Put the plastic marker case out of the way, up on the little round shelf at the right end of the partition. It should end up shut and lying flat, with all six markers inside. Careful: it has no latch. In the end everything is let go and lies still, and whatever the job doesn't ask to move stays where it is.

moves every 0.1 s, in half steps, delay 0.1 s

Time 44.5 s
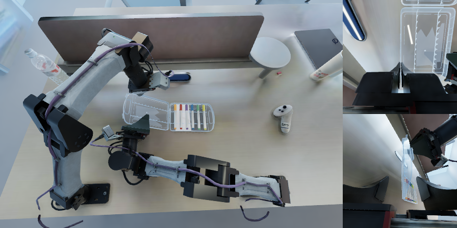C569 R472636303503499600550414498086 L470633328520598498499498400002

R501482507 L500492500
R503484506 L500492500
R503484506 L500492500
R504486504 L500492500
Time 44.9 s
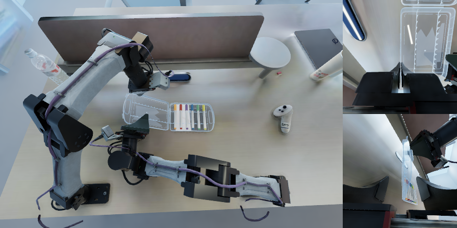C569 R471636304502500600550414499086 L470633329519598498499499400002

R505486506 L500494500
R505486506 L501494499
R505486506 L501494499
R504486504 L501494499
R504486504 L501494499
R504488504 L501494499
R504490502 L501494499
R504492502 L501494499
R504494502 L501494499
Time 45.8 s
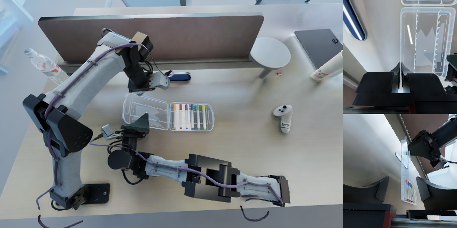C569 R471635304502499600551414499086 L470633329519598499499499400002

R504496502 L501494499
R504498502 L501494499
R501496501 L501494499
R501496501 L501494499
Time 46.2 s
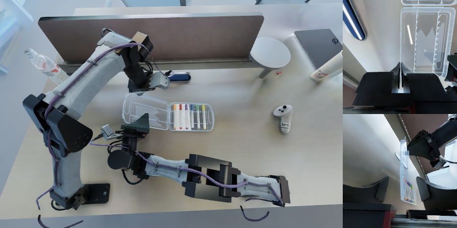C569 R471635304502499600551414499086 L470633329519598499499499400002

R501496501 L503494497
R501496501 L503496497
R501496501 L503496497
R501496501 L503498497
